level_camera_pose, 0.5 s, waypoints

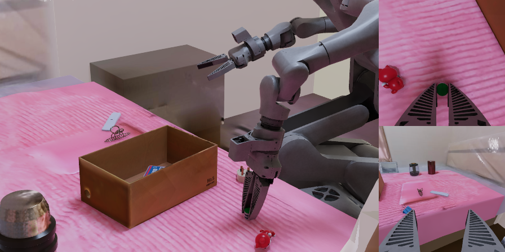R 58 671 2144, -90 37 -24, -27 -3 96, 119. L 158 810 1367, -18 98 -8, -39 0 92, 26. Camera 833, 0 38 92, 100 0 0
R515668786410537476473497596119 L539703592482598492461500592026

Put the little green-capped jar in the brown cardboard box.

L540687592481598492461500592000
